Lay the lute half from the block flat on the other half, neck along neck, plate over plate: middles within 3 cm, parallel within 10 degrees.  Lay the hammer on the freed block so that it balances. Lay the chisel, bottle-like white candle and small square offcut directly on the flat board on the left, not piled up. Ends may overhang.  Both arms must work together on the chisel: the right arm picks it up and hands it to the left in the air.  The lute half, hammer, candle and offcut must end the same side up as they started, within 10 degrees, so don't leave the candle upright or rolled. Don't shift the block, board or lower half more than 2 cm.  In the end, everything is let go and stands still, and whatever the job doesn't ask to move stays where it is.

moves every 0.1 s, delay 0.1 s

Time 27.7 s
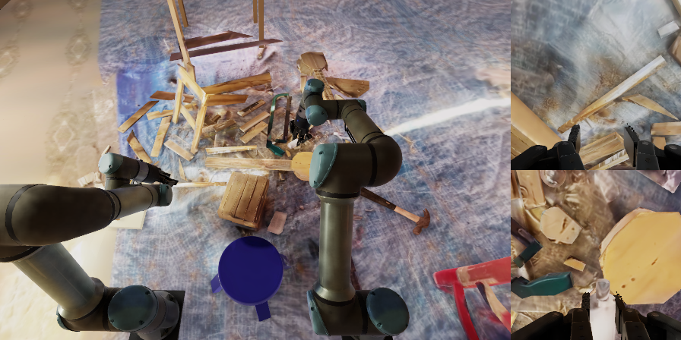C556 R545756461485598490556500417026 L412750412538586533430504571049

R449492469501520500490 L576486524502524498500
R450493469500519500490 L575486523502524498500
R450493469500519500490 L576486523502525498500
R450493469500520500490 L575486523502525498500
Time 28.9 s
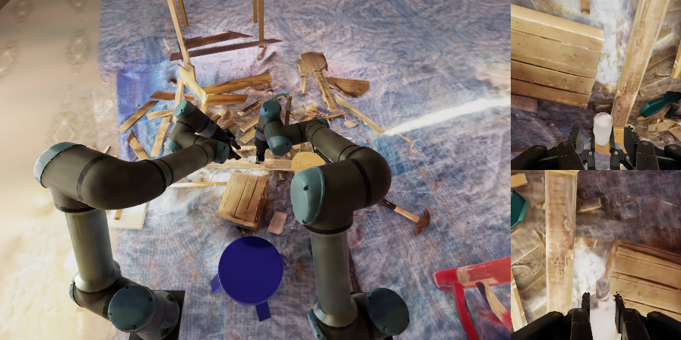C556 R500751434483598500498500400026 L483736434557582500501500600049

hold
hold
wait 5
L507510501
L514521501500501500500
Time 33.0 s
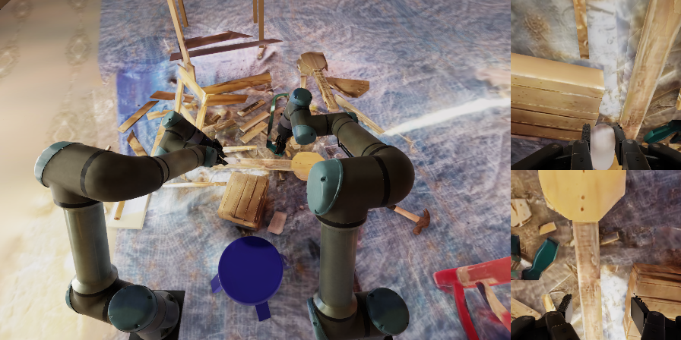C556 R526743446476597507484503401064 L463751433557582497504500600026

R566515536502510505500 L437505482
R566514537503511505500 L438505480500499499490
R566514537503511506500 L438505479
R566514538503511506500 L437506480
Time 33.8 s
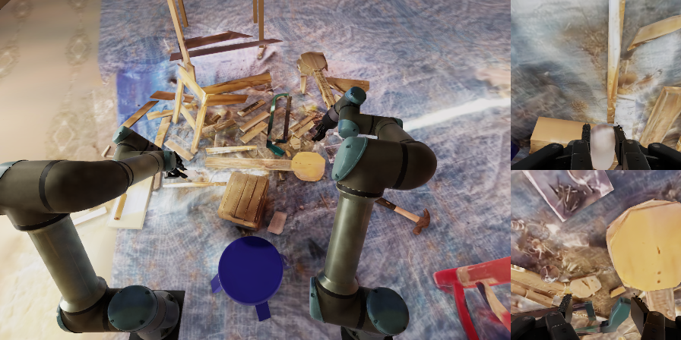C556 R573753472467592520459504409064 L418756419558582498503500600026

R567515538503511506500 L437506479
R566515537503511506500 L437506479500499500490
R567515537503510506500 L437506480
R566514537502510505500 L437506480
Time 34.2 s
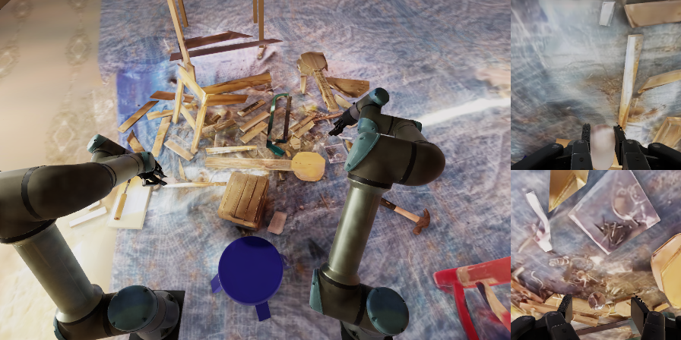C556 R597758485463589527447504416064 L396758412558582498502500600026

R566515536502511505500 L437507480501499500490
R566515536502511505500 L437507480
R566516535502511506500 L438508480
R562518537502510506500 L439511480
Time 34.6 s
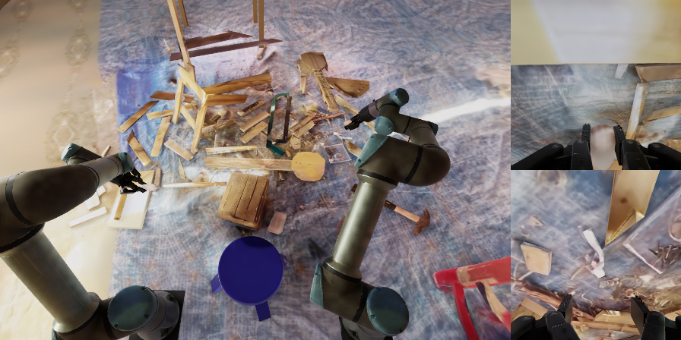C556 R621762498462586535436503423064 L374760405558582500501499600026

R557522538502510506500 L441514480499499500490
R533529536501507504500 L456524485
R513535534501505503500 L470532491
R494532524 L488532496
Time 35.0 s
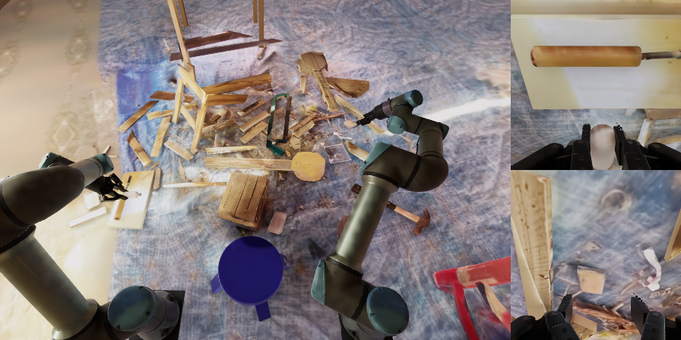C556 R638770512461582541428500431064 L355766399558582499501500600026

R490525517 L493524498
R492513506 L499512499
R497507503 L499506499
R500502500
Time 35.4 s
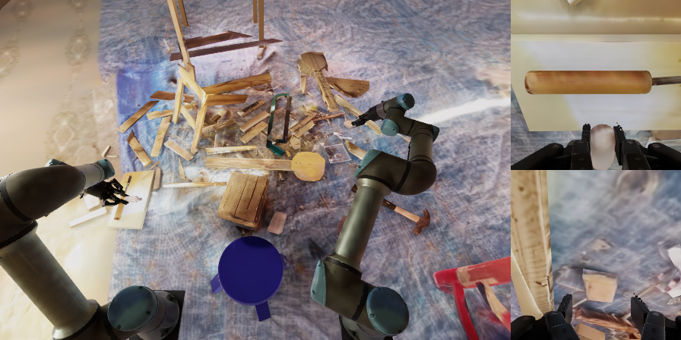C556 R636778517461582542427500432064 L353773398558582500501500600026

hold
hold
R500502499
hold
hold
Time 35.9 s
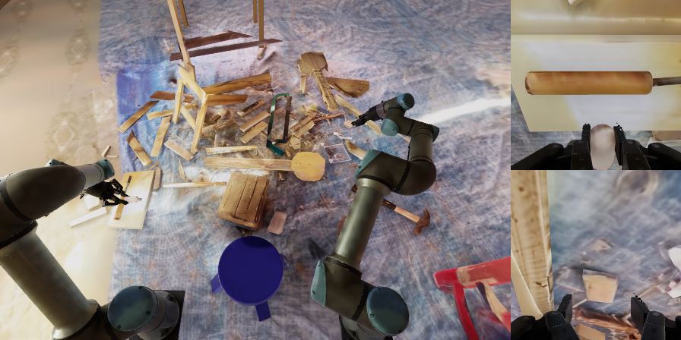C556 R636778517461582542427500432064 L353773398558582499500500600026

hold
hold
R498507504 L500506500
R495514507 L500511500
R494521507 L500516500
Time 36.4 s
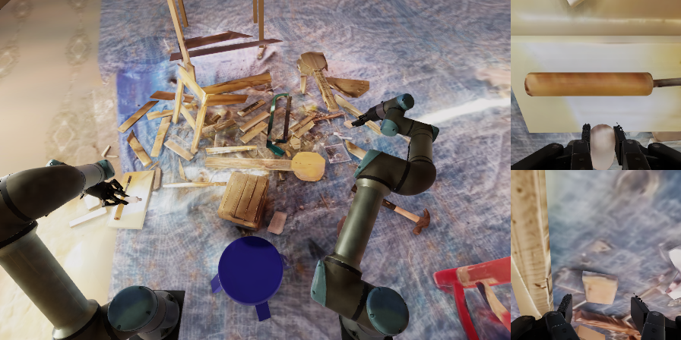C556 R635779518461582542427500432064 L352774398558582500500500600026

R493522505 L500516500
R496519502 L500513500
R498516502 L500510500
R500510500 L500508500
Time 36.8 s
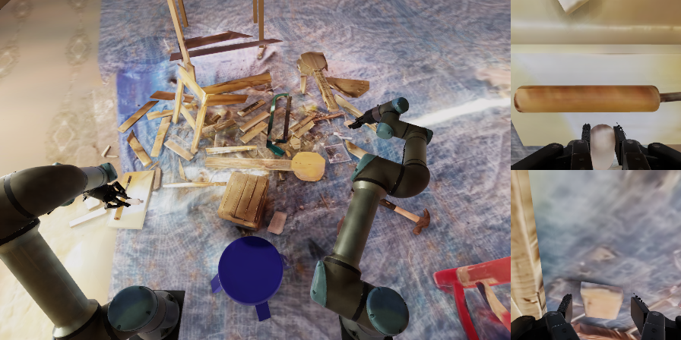C556 R634786520461582542427500432064 L352779398558582500500500600026

R500508500 L500508499
R500503500 L500506499
R500502500 L500504499
R500501500500500500460 L500502500
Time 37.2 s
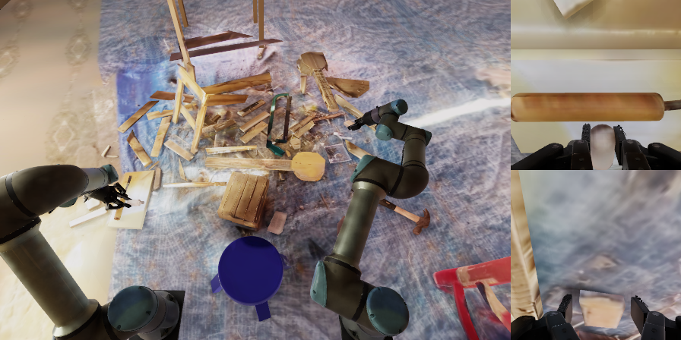C556 R634788520461582542427500432064 L352782398558582500500500600026

R500500500500500500460
R500500500500500500460 L500500500500500500524
R500499500500500500460 L500500500500500500524
R500499500500500500460 L500500500500500500524
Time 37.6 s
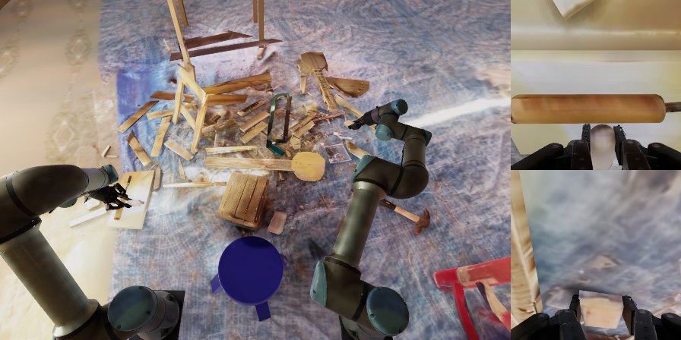C556 R634788520461582542427500432046 L352782398558582500500500600030

R500500500500500500460 L500500500500500500517
R500500500500500500460
hold
hold
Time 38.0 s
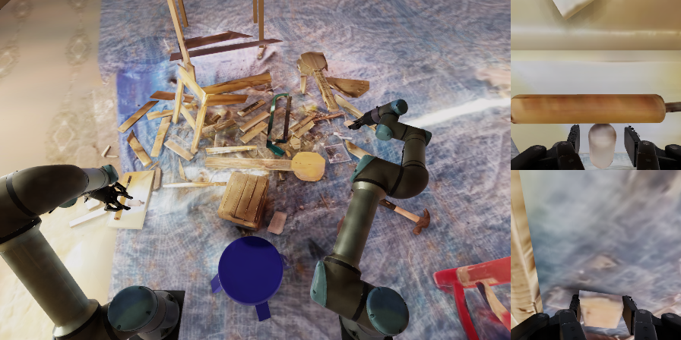C556 R634788520461582542427500432046 L352782398558582500500500600050

R500488500 L500490500
R500476500 L500481500
R498454499 L503463501
R497440499 L505453502
R483436489500497500490 L524452507501500501519
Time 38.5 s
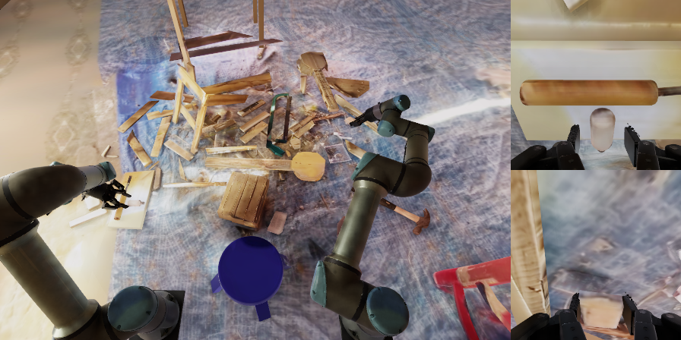C556 R634779519461582542427500432046 L353775398558582499500501600050

R469440481500494500490 L540459512501500502519
R450459468500491500490 L558472516500500502518
R443472465501490499490 L561479517500500502506
R436487460501489500490 L564485517500501502500
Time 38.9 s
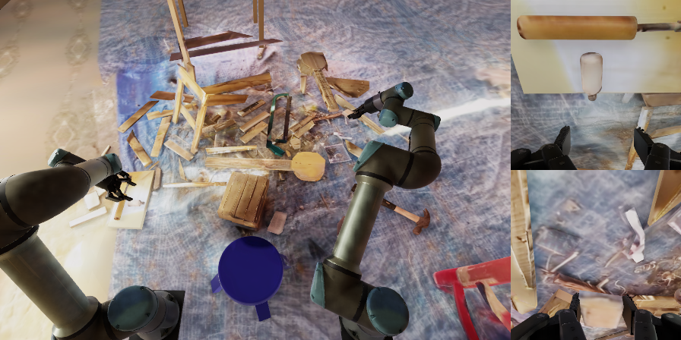C556 R622761512458582539432499427046 L367761402556583500500500600069

R436489461501489500490 L563485517501501503500
R436492460500489500490 L563486518
R436492460500489500490 L564486517500500502500
R437492460500489500490 L564486517500500502500
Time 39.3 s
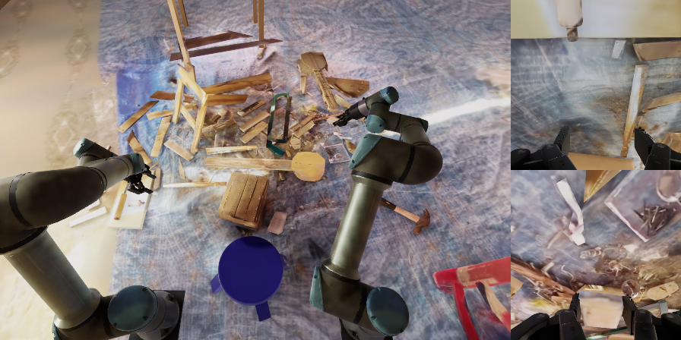C556 R599759497453582533443500418046 L389757408553585500501500600070

R436492460501489500490 L564485517
R436492459501489500490 L563486517500500503500
R436492459501489500490 L563486517
R436492459500489500490 L564486516500500503500
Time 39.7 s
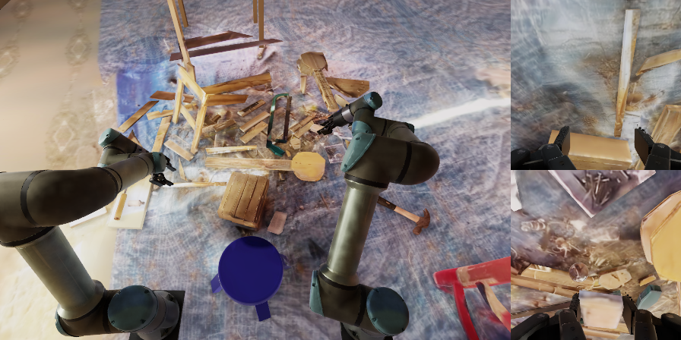C556 R576757483449582526454500411046 L412752414551586500501500600070

R436492460500489500490 L563486517
R436492460501489500490 L564485517500501503500
R436493460501489500490 L564485518
R436493459501489500490 L564486517500501503500
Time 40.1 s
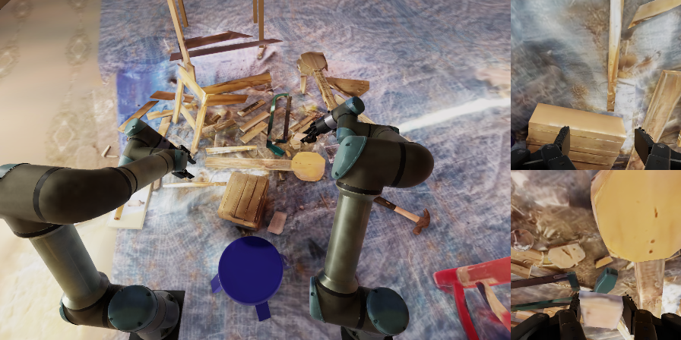C556 R550755466446582518468500405046 L437746421548588499502500600070

R436493459500490500490 L563487517
R436493459500490500490 L564486517500500503500
R436493459500489500490 L564487517
R437493459501489500490 L563487516500500503500
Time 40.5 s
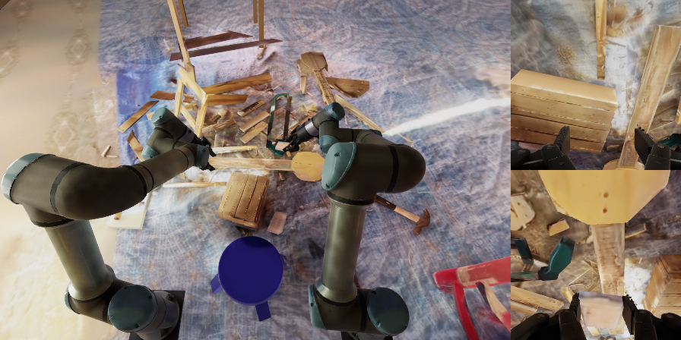C556 R530753453444582511479499402046 L457742426546589499502500600070

R437493459501489500490 L562488516
R442494463501490500490 L555489514500500502500
R447494467500491500490 L548490512
R463496476500494500490 L533493508500500502500
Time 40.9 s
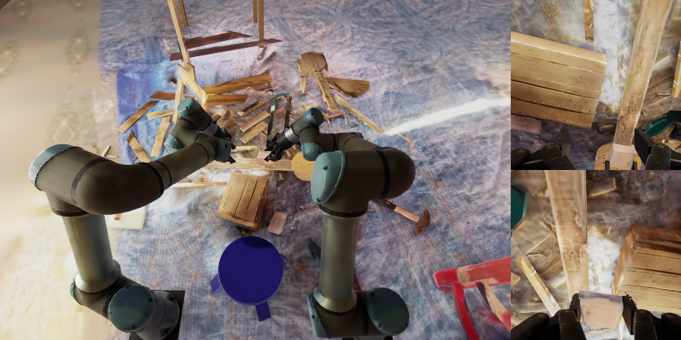C556 R508751439443582504492500400046 L478738432544590499502500600070

R473496483500496500490 L525495506
R488498492 L512499502
R494498496 L506500500
hold
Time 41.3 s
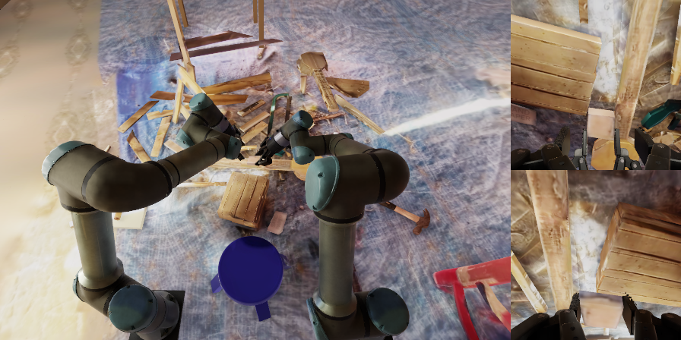C556 R499751434443582501497500400046 L486736434542591500502500600070

hold
R500498501
R500498501
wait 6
L505510501
L510522502500501500500
L514532502
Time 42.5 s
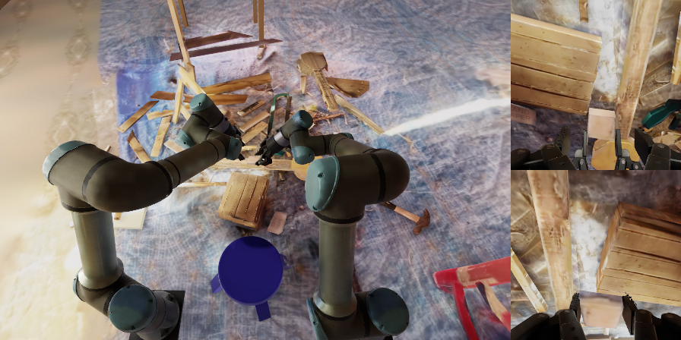C556 R499750434443582502497500400046 L488739434542591500502499600070

L514534501
L512527501
L510522500
L506513500
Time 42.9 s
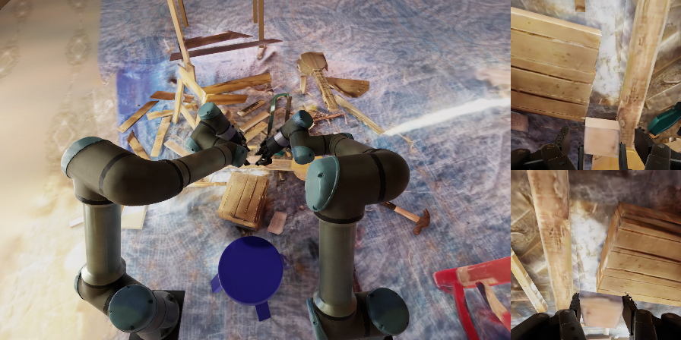C556 R499750434443582502497500400046 L492748434542591499503500600070

L503508500
L500504500
L500503500
L499502500500501500460
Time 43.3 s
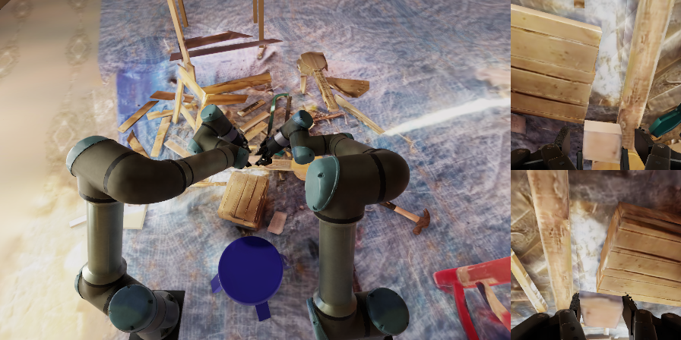C556 R499750434443582501497500400046 L493750434542591499503500600070

L500501500500501500460
L500501500500501500460
L500501500499500500460
L500500500499500500460
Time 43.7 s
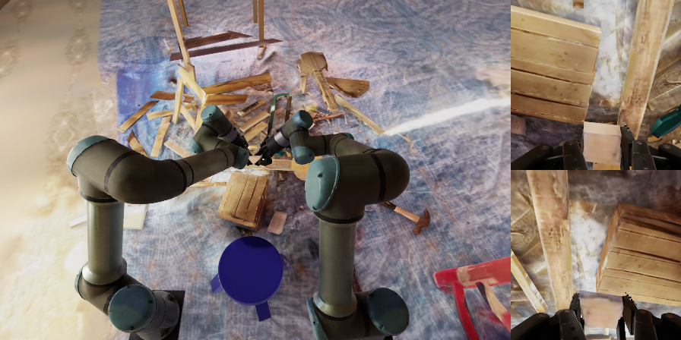C556 R499750434443582501497500400046 L493751434542591499504500600041

L500500500500500500460
L500500500500500500460
hold
hold
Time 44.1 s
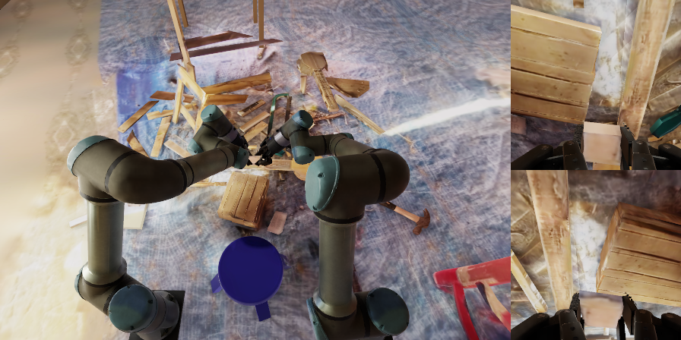C556 R499750434443582501497500400046 L493751434542591499504500600041

hold
R500500500500500500522
R500499500500500500522
R500499500500500500522
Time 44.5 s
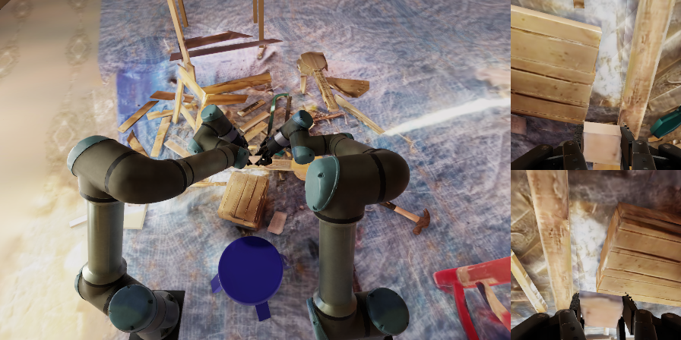C556 R499750434443582501497500400049 L493751434542591498504500600041

R500500500500500500517
R508490499500500500505 L490500500
R515480499 L480500501
R536475494499501498500 L461500501
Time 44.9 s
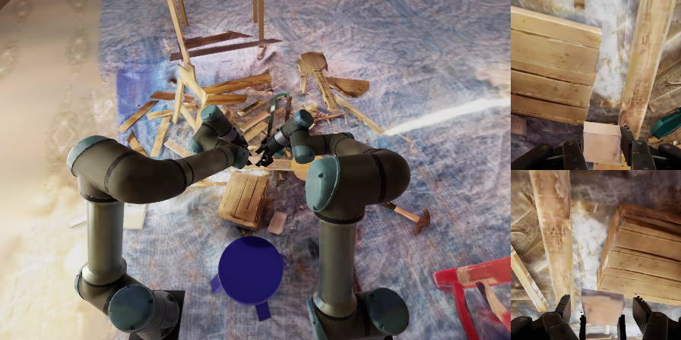C556 R500748434443582502497500400068 L491751434542591498504500600041

R551478490498503497500 L451498501
R568492483497506494500 L439499500
R572504480497508492500 L436500500
R576514477497509491500 L432502498
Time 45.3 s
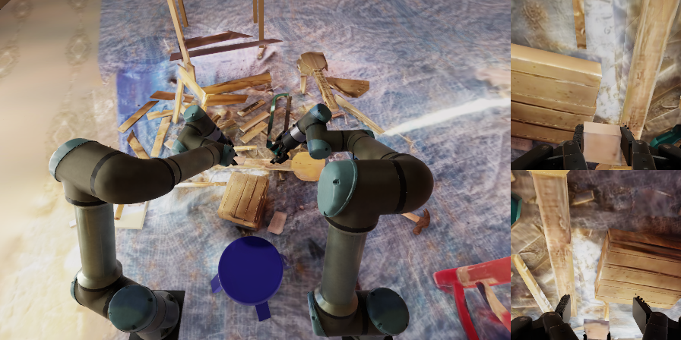C556 R519742430447584503493499400068 L474751435542591498504500600041

R576514478497509491500 L432503497
R576513479497508491500 L432505495
R576513479497508491500 L432506494500499500490
R576513478497508491500 L432506493
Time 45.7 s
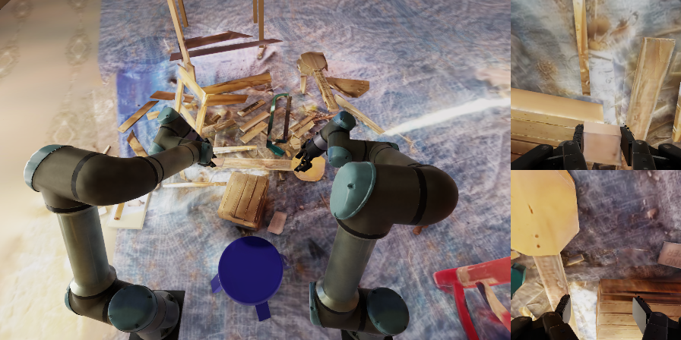C556 R546746423457590505482497402068 L449753434542591498504500600041

R576514477497509491500 L432505493
R575513478497509491500 L433506494
R576513477497509491500 L433506494
R576513478497508492500 L433507494501499500490
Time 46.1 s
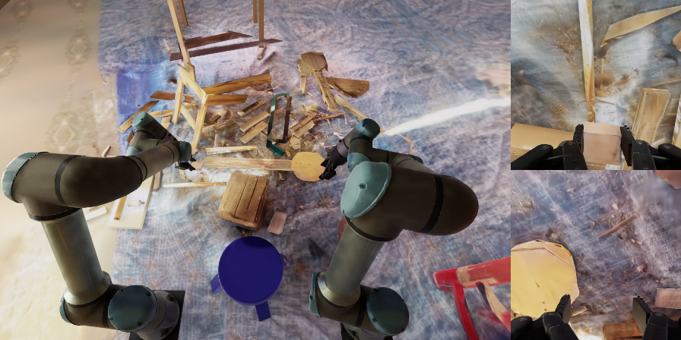C556 R573751415468594506471496405068 L425756432542591498503500600041

R576513477497508491500 L432507494
R575513478497508492500 L432507494
R575513477497509491500 L432507494
R576514478497509491500 L432507494
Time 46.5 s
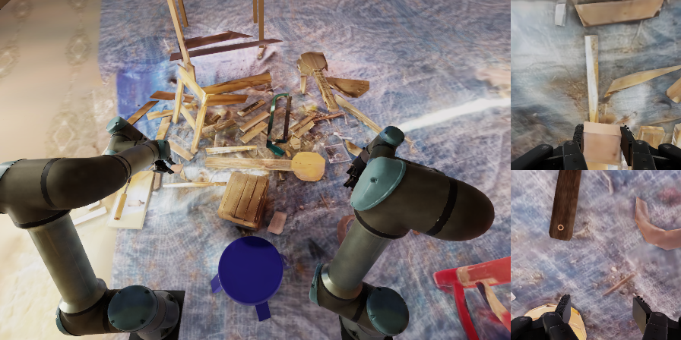C556 R600755407478597505461496408068 L401758429542591499502500600041

R575514477497509491500 L432508494
R575514477496508492500 L432508494500499500490
R575514477496508492500 L432508494
R573518478496508492500 L433510494
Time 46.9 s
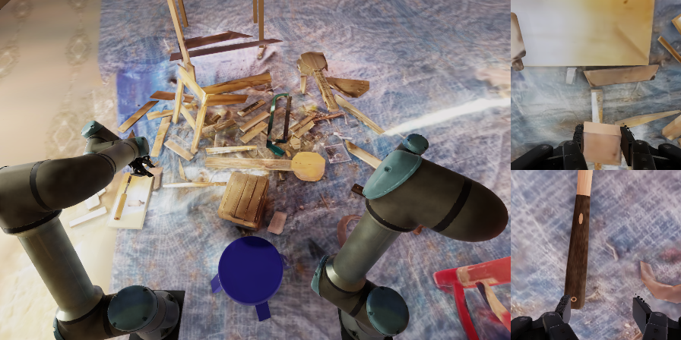C556 R627759399490599503450498413068 L377761428542591500501500600041

R571521479497508492500 L434513494
R552532484498506494500 L451524495
R536541488499504496500 L466532496
R514540494 L486532498
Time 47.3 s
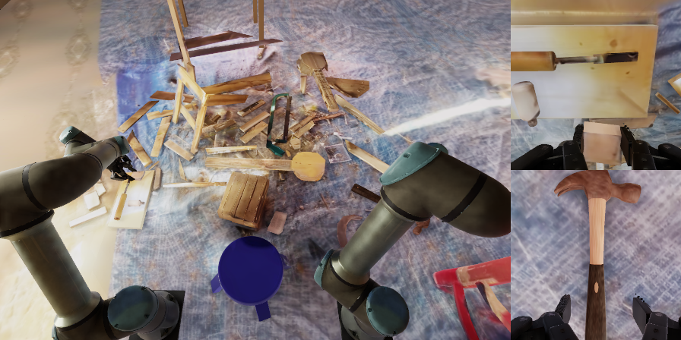C556 R650768393499600501443500418068 L356767426542591500501500600041

R507533496 L492524500
R500517498 L499512500
R499509498 L499506499
R499502498
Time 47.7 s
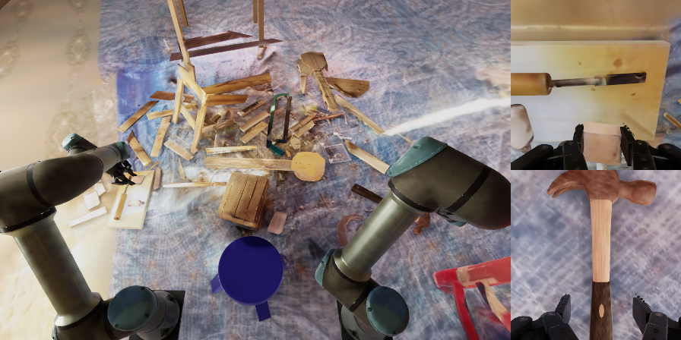C556 R653777392500600501442501419068 L353774426542591500501500600041

R499501498
R499501498
R499501498
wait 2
R501509500 L500506501
R501518500 L500511501
R502524500 L500516501
R502523500 L501516501
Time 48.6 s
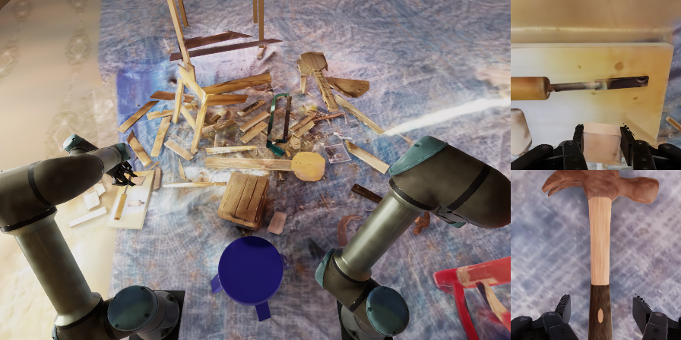C556 R653781391500600501442500419068 L353777426542591500501500600041

R501520500 L501514500
R500517500 L501510500
R500511500 L501508500
R500507500 L501507500
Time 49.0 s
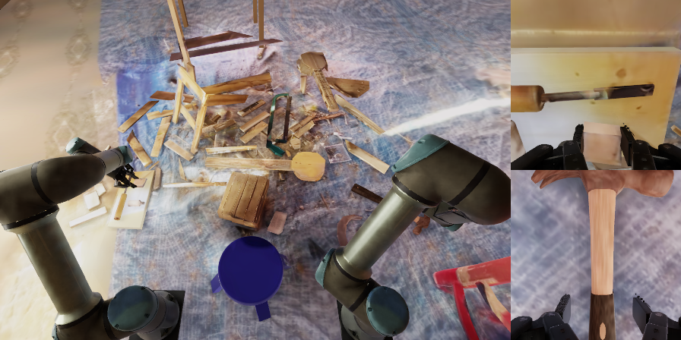C556 R653788391500600501442500419068 L353781426542591500501500600041

R500503500 L501506500
R500502500 L501504500
R500501500500500500460 L501503500
R500501500500500500460
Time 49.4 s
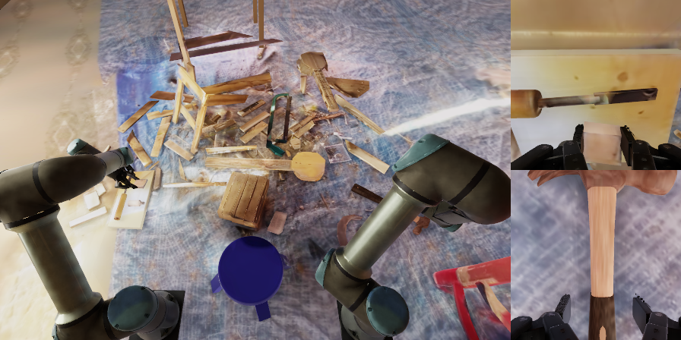C556 R653789391500600501442500419068 L353783426542591500501500600041

R500500500500500500460 L501501500500499500527
R500499500500500500460 L501500500500499500527
R500499500500500500462 L501500500500500500527
R500499500500500500464 L501499501500500500521
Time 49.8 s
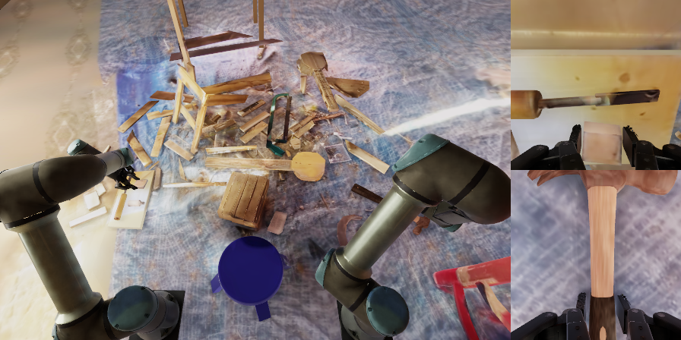C556 R653789391500600501442500419035 L353783426542591500500500600053

R500499500500500500464 L500499501500500500508
R500499500500500500464
hold
hold
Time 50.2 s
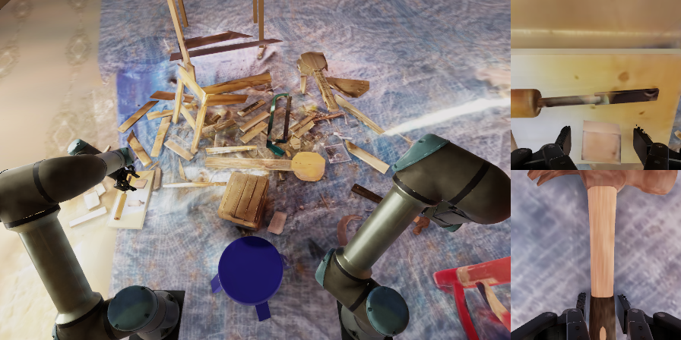C556 R653789391500600501442500419035 L353783426542591500500500600068

hold
R500487501 L500493500
R500474500 L500486500
R499452501 L500474500
R498439501 L499467500
R481434504 L496457498
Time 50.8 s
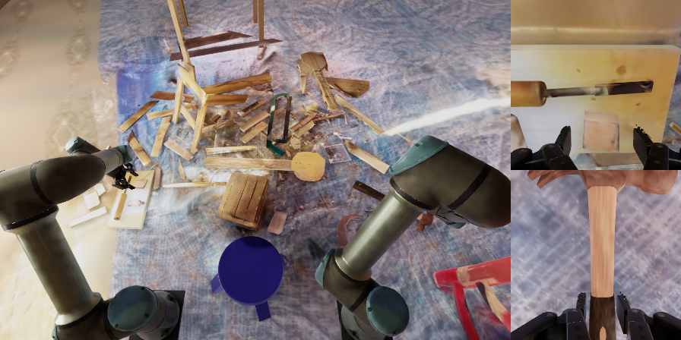C556 R653778391499600500442500419035 L353778426542591500500500600068

R465438504 L493452497
R441459506 L488449494
R431477506 L484450493
R422494507 L482453492
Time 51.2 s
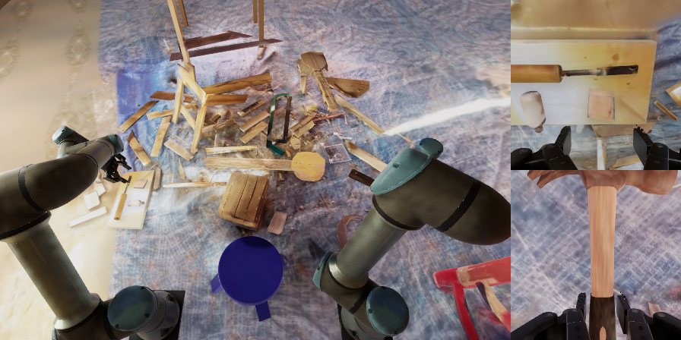C556 R635758393500600501442500419035 L350759424542591500500500600068

R422497507 L483455492
R422499507 L486462493
R422499507 L488467494
R423498508 L491478496
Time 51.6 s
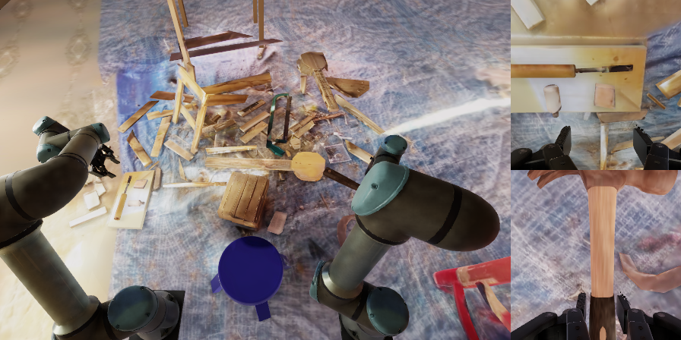C556 R611758395500600500442500419035 L345746422542591500500500600068

R422498507 L494484497
R422498508 L497492498
R422498508 L498496499
R422500508
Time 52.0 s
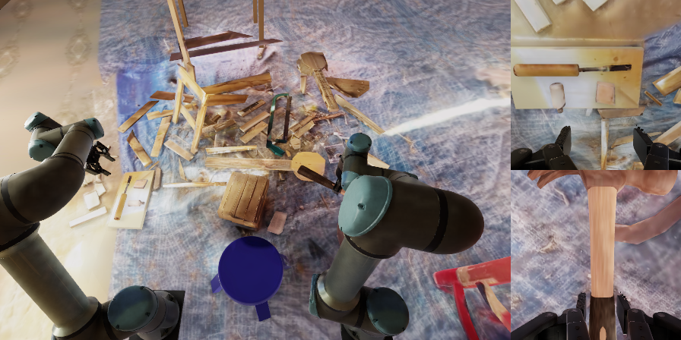C556 R582757398500600501442500419035 L343741421542591500500500600068

R421500507
R421500507
R421500507
R422500507
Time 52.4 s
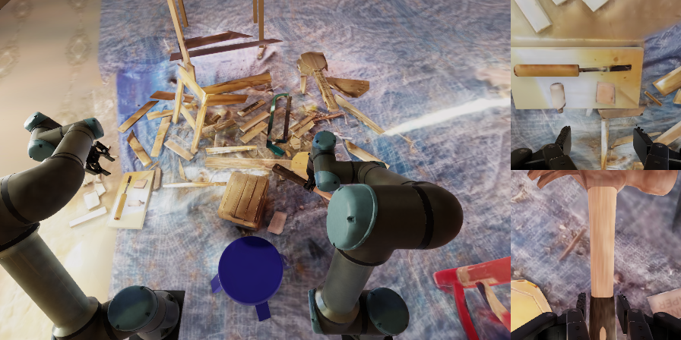C556 R554756400500600501442500419035 L343741421542591500500500600068

R422500507
R422500507
R421500507
R421500507
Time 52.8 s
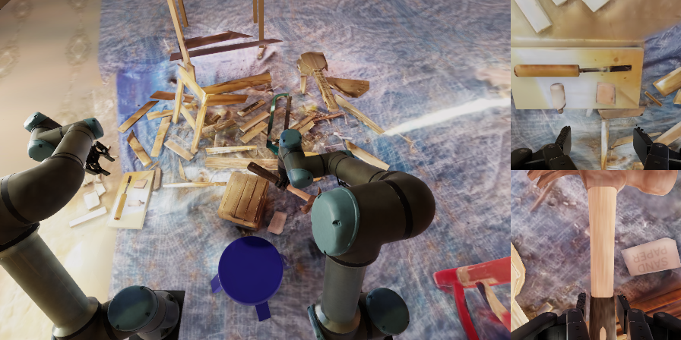C556 R526756403500600501442500419035 L343741421542591500500500600068

R421500507
R422501507
R421501507
R430507506
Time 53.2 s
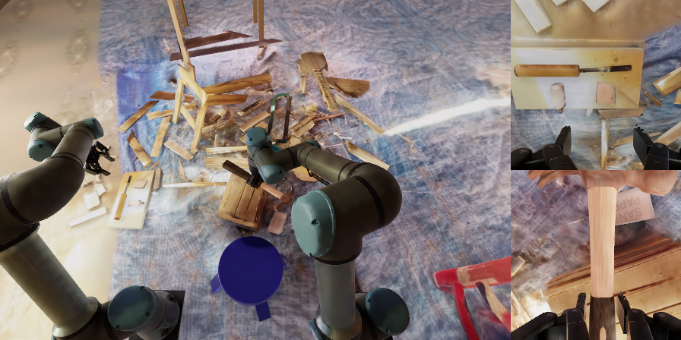C556 R498755406500600501442500419035 L343741421542591500500500600068

R439514505
R465521502
R482524501
R497517500
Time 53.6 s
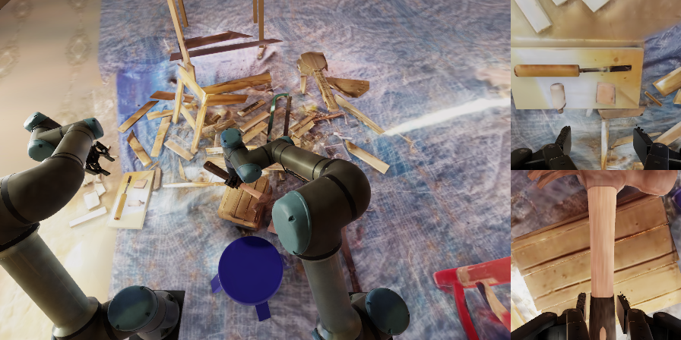C556 R479760407500600501442500419035 L343741421542591500500500600068

R498509501
hold
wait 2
R500509500
R500517500
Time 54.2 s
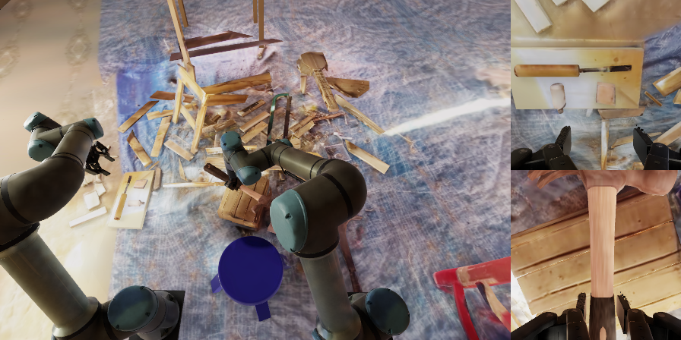C556 R479763407500600501442500419035 L343741421542591500500500600068

R500521500
R500519500
R500515500
R500513500
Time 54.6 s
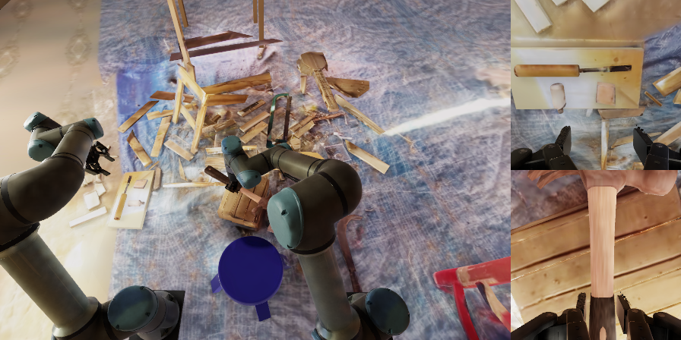C556 R479769408500600501442500419035 L343741421542591500500500600068

R500508500
R500506500
R500503500
R500503499
